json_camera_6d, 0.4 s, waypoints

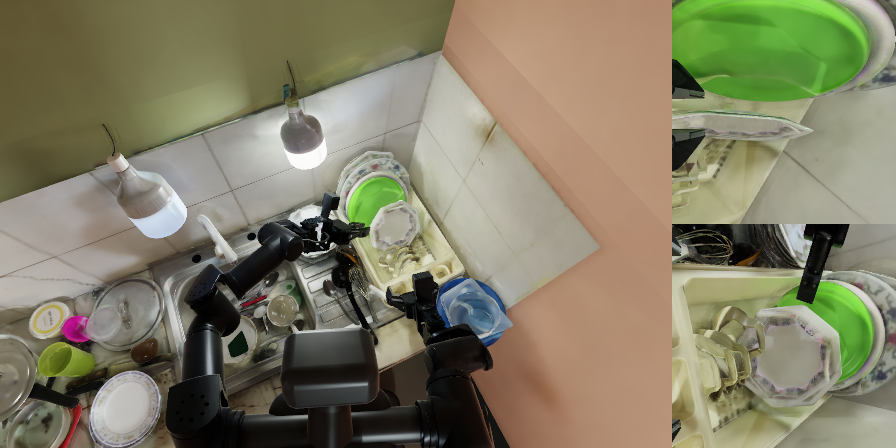R 207 174 1076, -15 -43 89, 98 -19 7, 107. L 90 17 1202, 83 -9 56, 54 39 -75, 24. Camera 1194, -2 -47 -88
{"right": {"position": [0.207, 0.174, 1.076], "rotation": [-0.143, -0.883, -0.447, 0.979, -0.193, 0.068], "gripper": 0.107}, "left": {"position": [0.090, 0.017, 1.202], "rotation": [0.150, -0.918, -0.366, 0.543, 0.386, -0.746], "gripper": 0.024}}

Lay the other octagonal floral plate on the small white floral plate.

{"right": {"position": [0.207, 0.174, 1.076], "rotation": [-0.143, -0.883, -0.447, 0.979, -0.193, 0.068], "gripper": 0.107}, "left": {"position": [0.099, 0.015, 1.210], "rotation": [0.149, -0.919, -0.366, 0.545, 0.385, -0.745], "gripper": 0.024}}
